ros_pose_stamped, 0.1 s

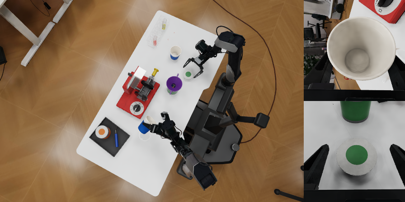R 267 -239 57, 33 87 -37, 94 -35 1, 94. L 341 224 193, 86 -1 -52, -50 -30 -81, 71. Camera 254 331 1357, 11 -20 -97, -89 -46 -1
right_pose: {position: {x: 0.2672, y: -0.2391, z: 0.0569}, orientation: {x: -0.680, y: -0.474, z: -0.462, w: 0.315}}
right_gripper: {position: 0.0941}
left_pose: {position: {x: 0.3410, y: 0.2240, z: 0.1931}, orientation: {x: -0.702, y: 0.516, z: -0.400, w: 0.285}}
left_gripper: {position: 0.0714}

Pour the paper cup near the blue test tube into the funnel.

right_pose: {position: {x: 0.2648, y: -0.2370, z: 0.0406}, orientation: {x: -0.680, y: -0.476, z: -0.458, w: 0.318}}
right_gripper: {position: 0.0946}
left_pose: {position: {x: 0.3356, y: 0.2979, z: 0.1921}, orientation: {x: -0.762, y: 0.426, z: -0.429, w: 0.233}}
left_gripper: {position: 0.0697}
